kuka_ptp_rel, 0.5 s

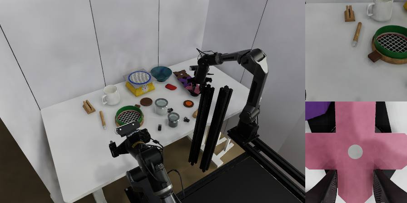R joints 10 97 -62 -9 50 41, 339 -268 58, 19 -6 -98, -42 -91 -2, 34. L joints -2 0 -30 2 62 -2, 110 308 205, 87 -2 -48, -2 -100 0, 100. Camera -393 497 848, 64 -40 -66, -53 -85 0

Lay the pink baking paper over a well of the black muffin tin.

R: PTP_REL {A1 -0.02, A2 0.54, A3 0.74, A4 -0.17, A5 -1.22, A6 0.21}
R: GRIP(31.5)
